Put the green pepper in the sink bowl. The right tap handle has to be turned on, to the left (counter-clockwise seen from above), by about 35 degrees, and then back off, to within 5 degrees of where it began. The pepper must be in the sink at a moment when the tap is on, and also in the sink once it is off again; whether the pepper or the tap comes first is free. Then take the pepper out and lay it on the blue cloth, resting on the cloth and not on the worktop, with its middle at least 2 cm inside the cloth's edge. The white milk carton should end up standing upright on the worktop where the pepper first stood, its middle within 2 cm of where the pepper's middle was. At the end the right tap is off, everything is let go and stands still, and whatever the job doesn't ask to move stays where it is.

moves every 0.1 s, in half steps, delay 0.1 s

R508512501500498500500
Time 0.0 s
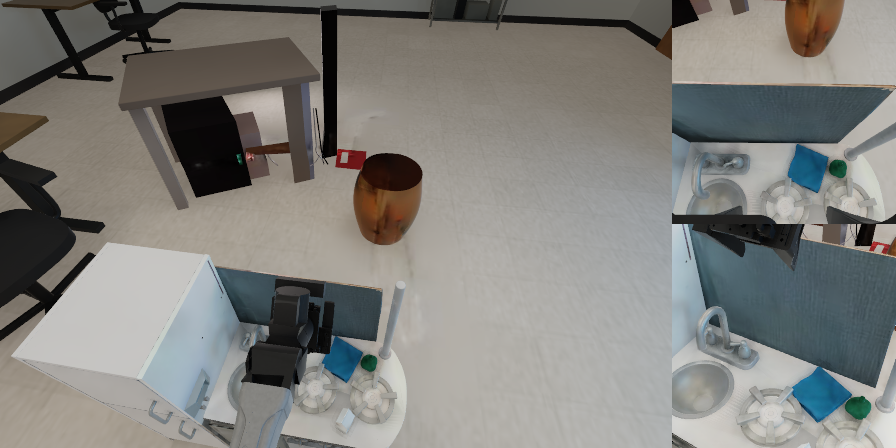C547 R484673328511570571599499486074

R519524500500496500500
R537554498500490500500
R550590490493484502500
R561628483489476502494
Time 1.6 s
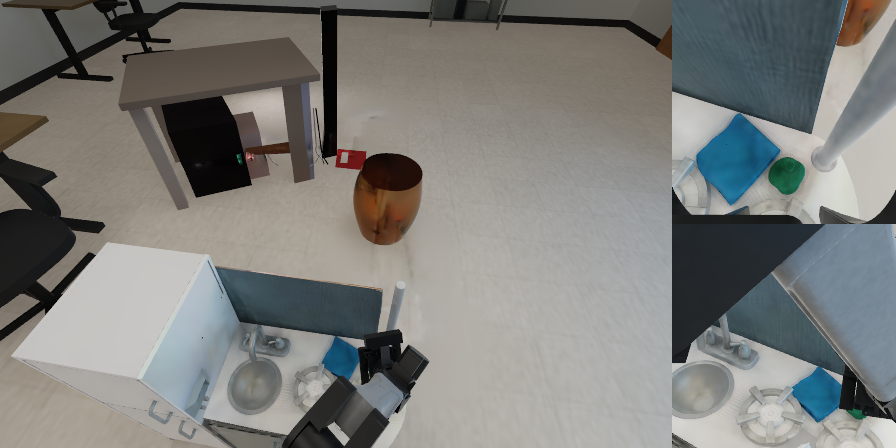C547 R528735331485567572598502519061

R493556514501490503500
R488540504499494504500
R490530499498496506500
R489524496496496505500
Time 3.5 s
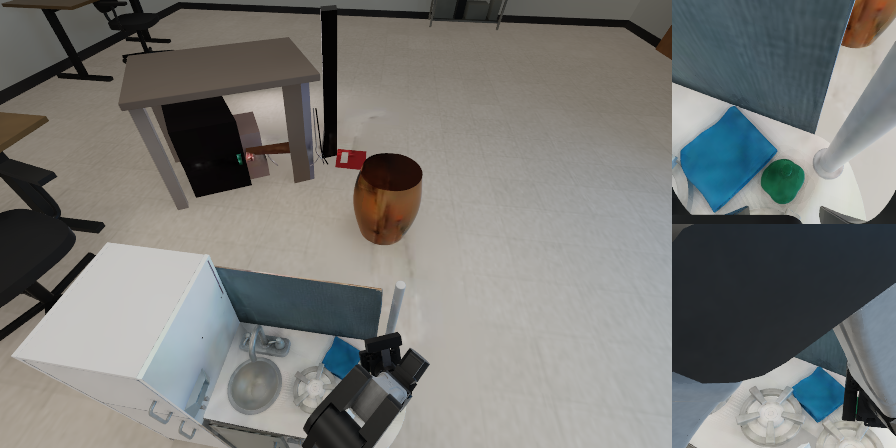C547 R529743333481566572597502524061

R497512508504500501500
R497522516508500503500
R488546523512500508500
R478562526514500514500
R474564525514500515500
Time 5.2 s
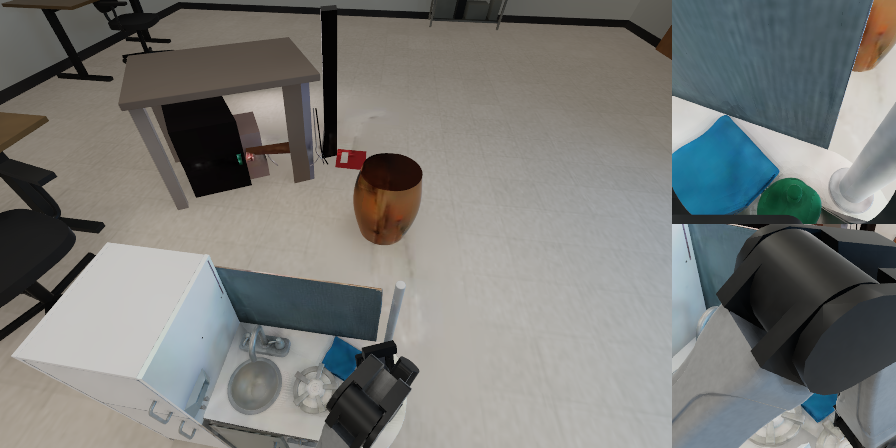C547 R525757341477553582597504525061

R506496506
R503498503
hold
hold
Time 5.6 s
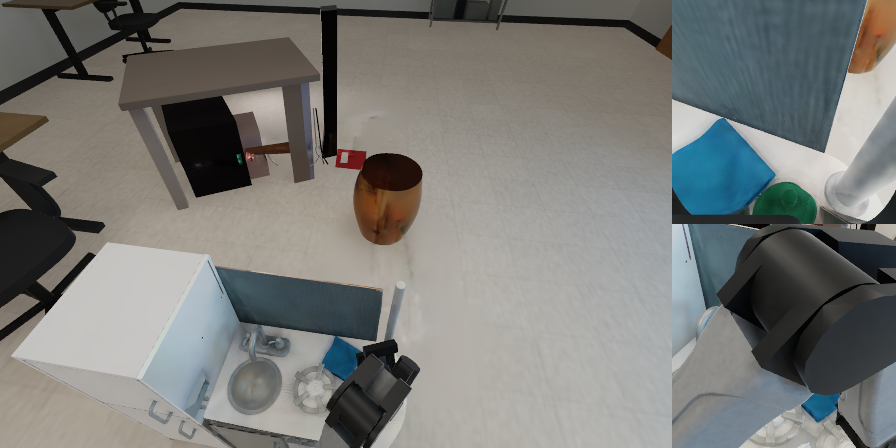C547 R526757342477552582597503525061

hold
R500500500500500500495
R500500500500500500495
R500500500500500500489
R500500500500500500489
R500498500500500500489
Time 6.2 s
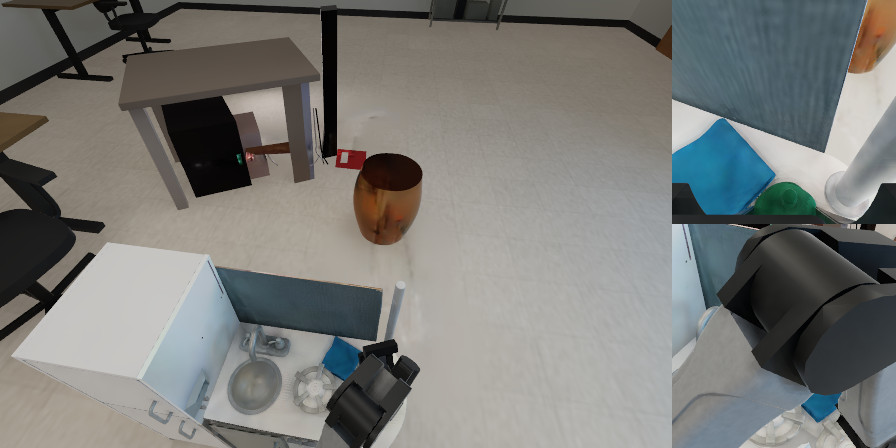C547 R526757342477552582597503525047

R500498500498500499489
R500498500500500500495
R502498501501500498489
R503488497501500498495
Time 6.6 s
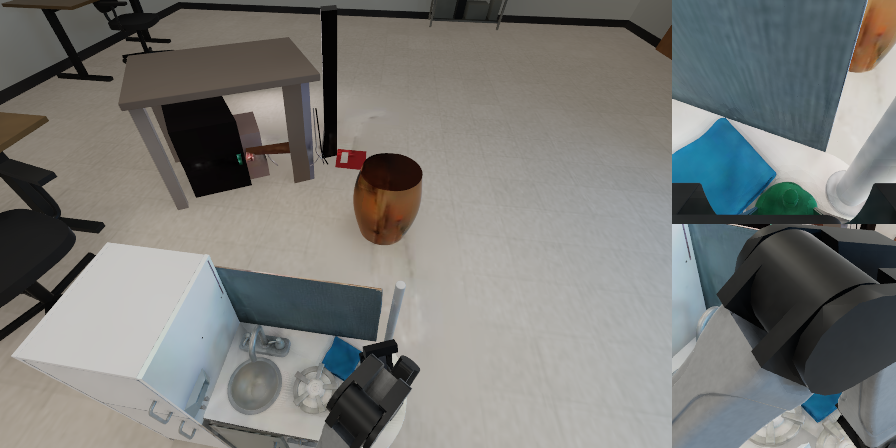C547 R526757342477552582597504525042

R505478493501500498495
R497454484499502497495
R493428478499502496505
R457416472498508493500
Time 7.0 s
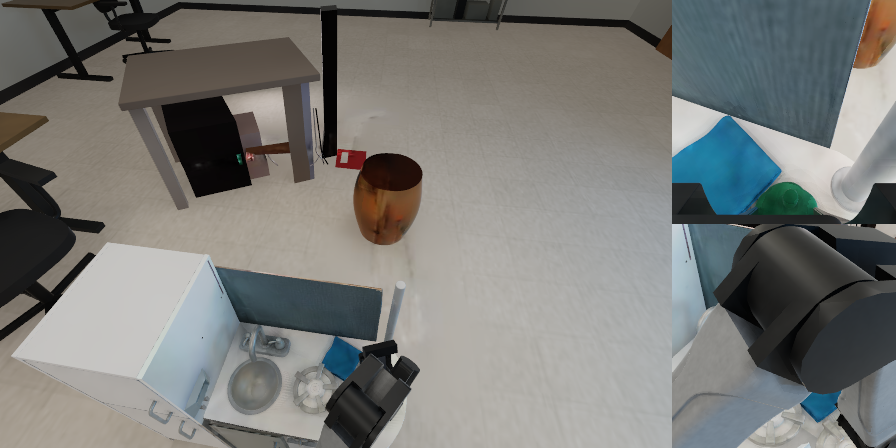C547 R524756340476554581597507524042

R428418470498512489500
R381444464491516490500
R359466461483522494500
R355482455480530495500
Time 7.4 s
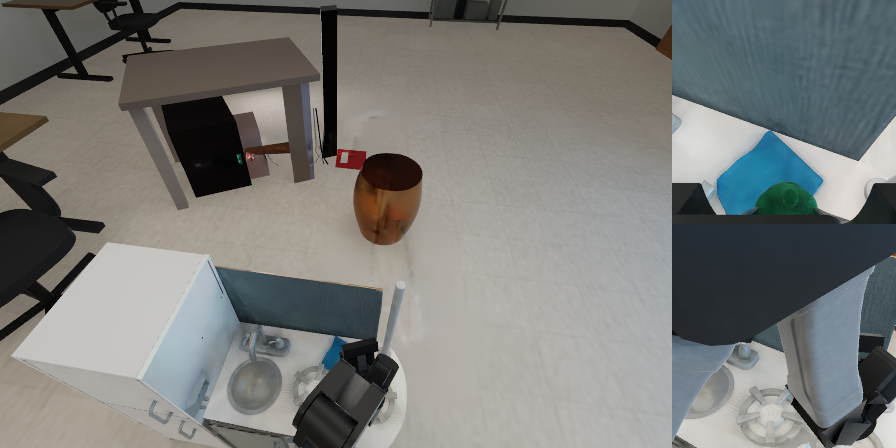C547 R509745337479555581597502524042

R362486451482536496500
R371490450485540495500
R376492450485544495500
R379494453489548496500
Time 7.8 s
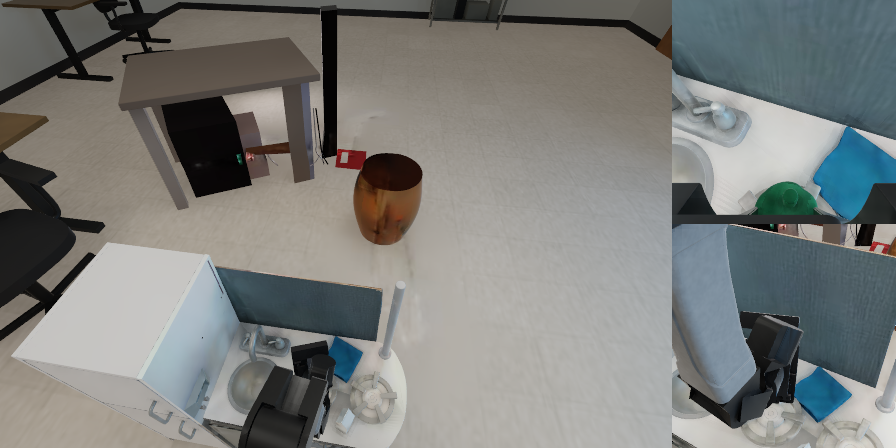C547 R479743330484563576598502520042

R384492457493552495500
R393496460497554497500
R399496462499554497500
R420500480505552498500
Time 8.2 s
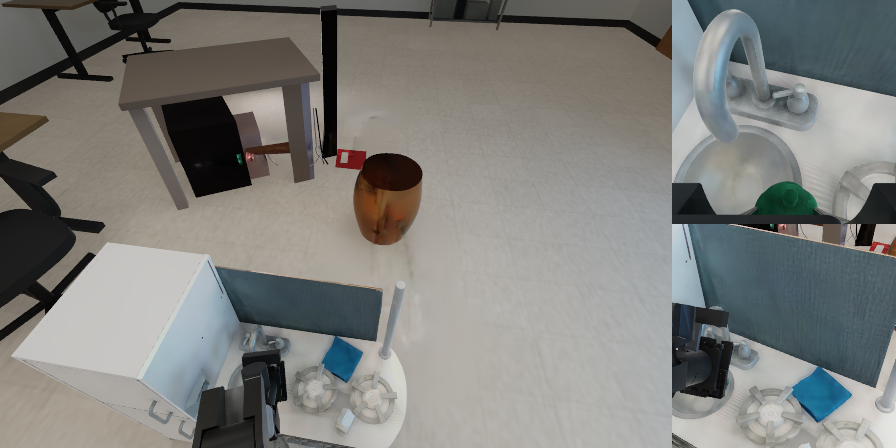C547 R452746321493571570600500510042

R432500506513548500500
R465510520512540502500
R495522515508532501500
R513514511505522498500
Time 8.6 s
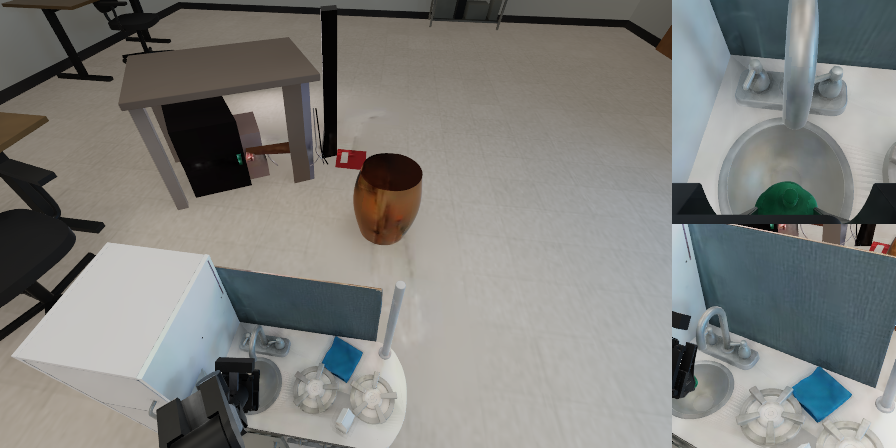C547 R439748319504571571600499495042

R511502510505514498500
R504490512506508500500
R503492510506506500500
R504494506505504498500
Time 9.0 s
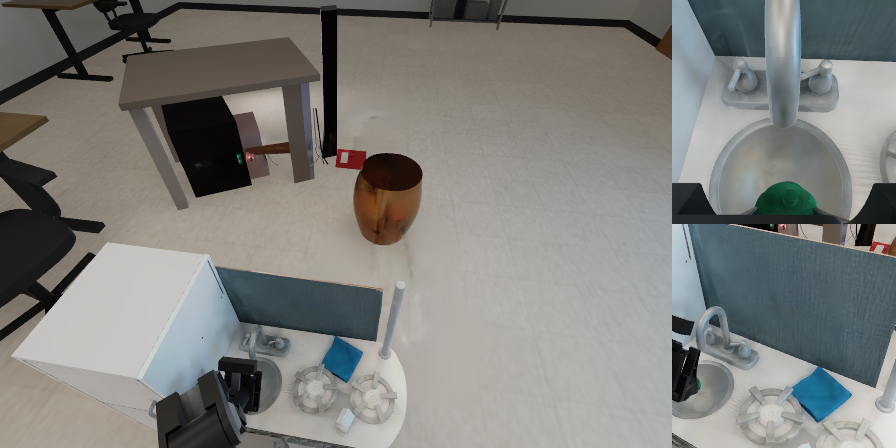C547 R439750320509570571599499489042

R504494506505504498500
R505496504
R503496503
hold
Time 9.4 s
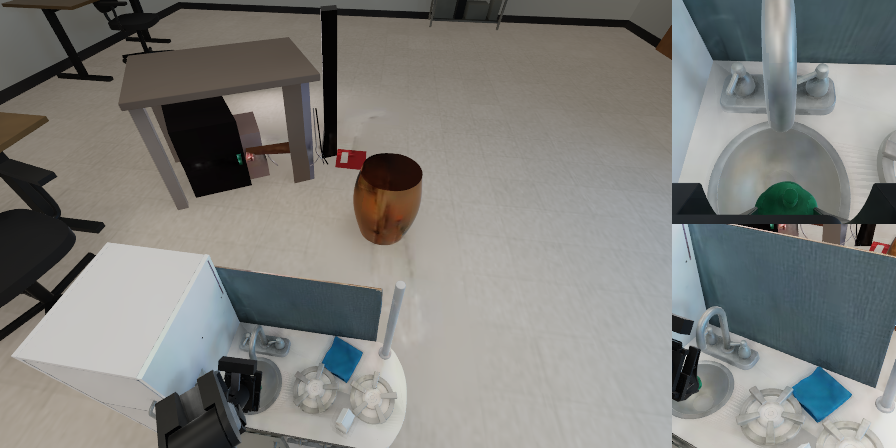C547 R440749321510569572599499487042

hold
hold
hold
R499510502500500500490
R500522506
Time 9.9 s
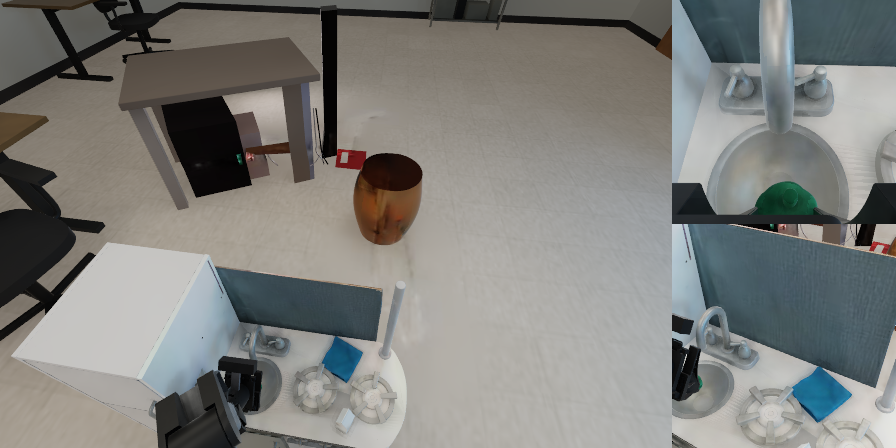C547 R440749321511568572599499487042

R500544511
R500560519
R500560523
R503558522
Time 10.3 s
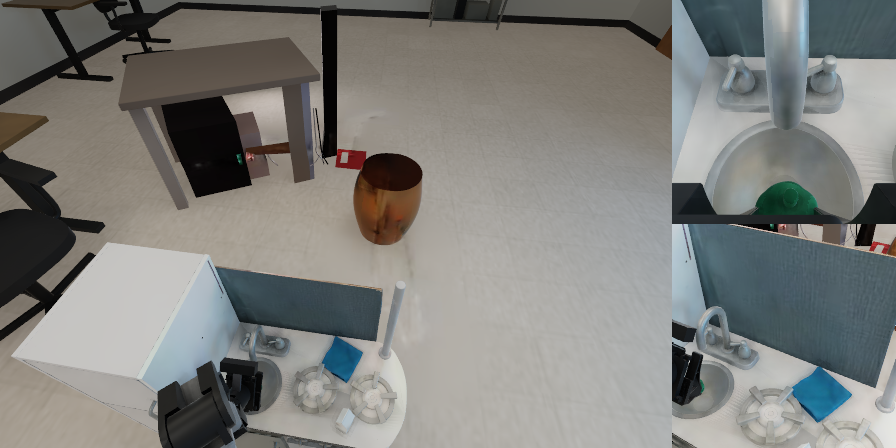C547 R439756323510568573599499486042

R504548518
R507542517
R506530513
R505522510
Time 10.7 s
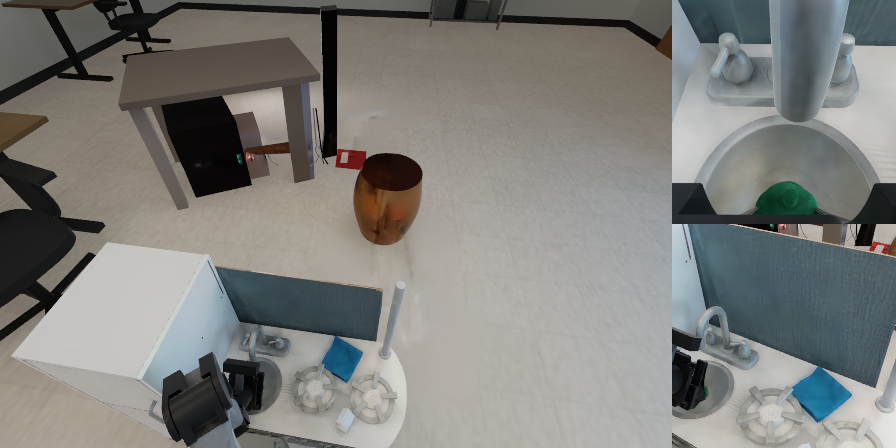C547 R438764325511567573599499486042

R504514508
R504510506
R504506506
R505506504
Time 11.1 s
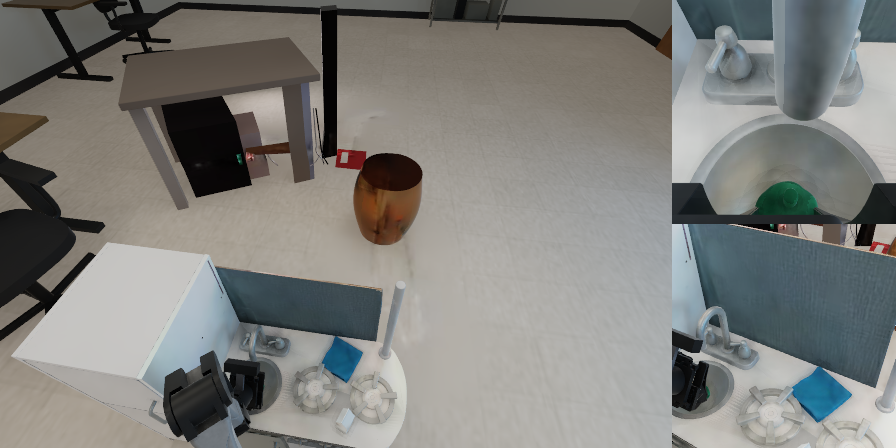C547 R438765326511567573599499486042

R503506503496498501515
R503506503496498501515
R504506501496498501511
R503506497
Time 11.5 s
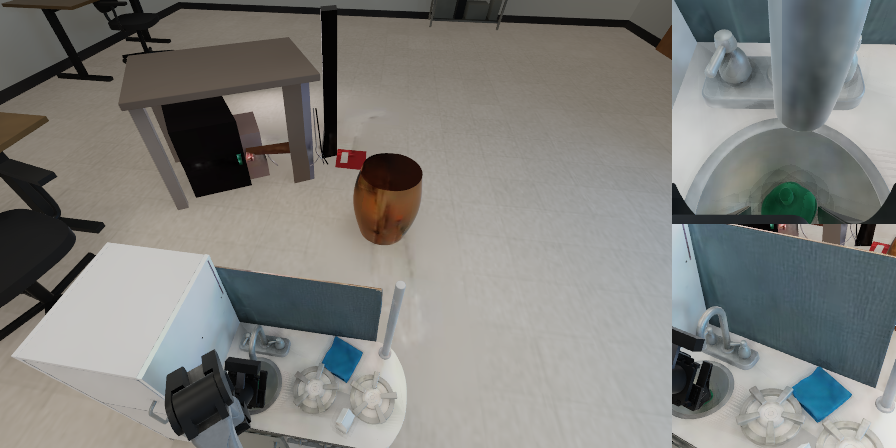C547 R438765327511567573599499486057

R502506494
R501502496
R500500500
hold
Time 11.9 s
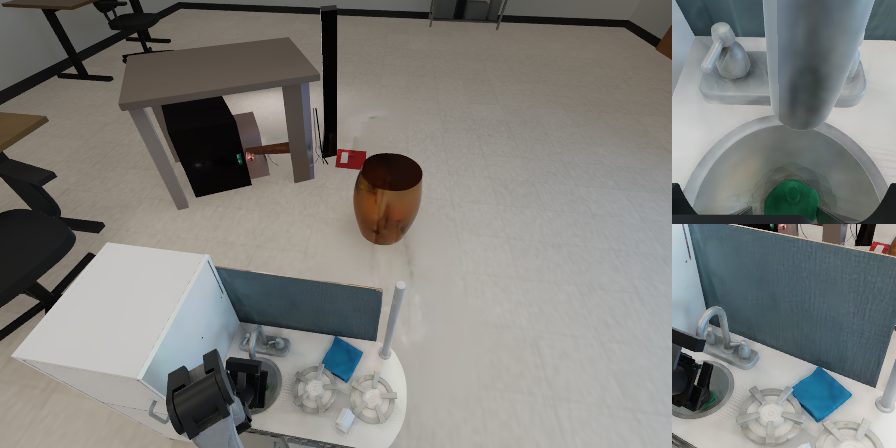C547 R439766326510569572599499487056

hold
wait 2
R499486496
R500474489
R500442483504498501500
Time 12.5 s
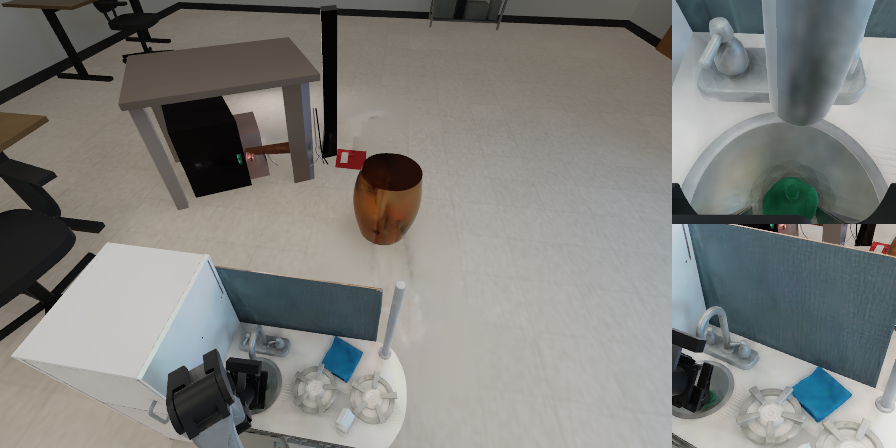C547 R439767326511570571599498487056

R500410477508496503500
R527402484517486500500
R551410493522474497500
R590434504524458492513
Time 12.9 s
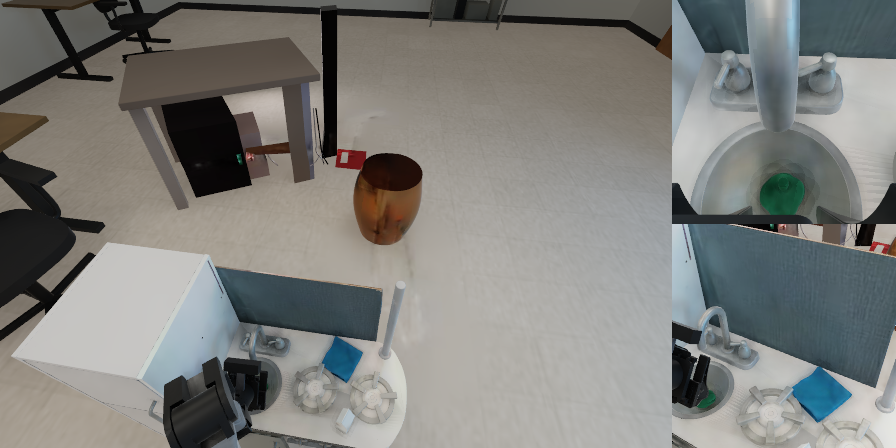C547 R442755324508566575599500490056

R617446518524448487513
R592460545527440490509
R552468563529434496500
R498486571531434502500
